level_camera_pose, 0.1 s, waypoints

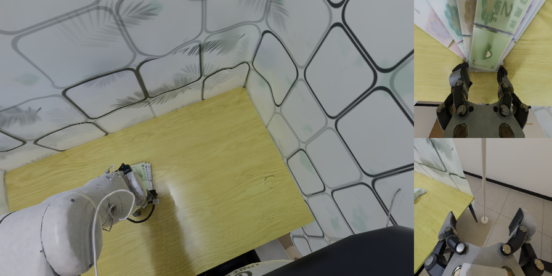R 445 607 440, -74 28 60, 63 1 77, 120. L -211 893 81, 1 100 0, 86 -1 52, 61. Camera 912, 0 94 34, 100 0 0
R611652360426528560563501577120 L447723270501600500586499552061

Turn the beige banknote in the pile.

L447723270501600500586500552090
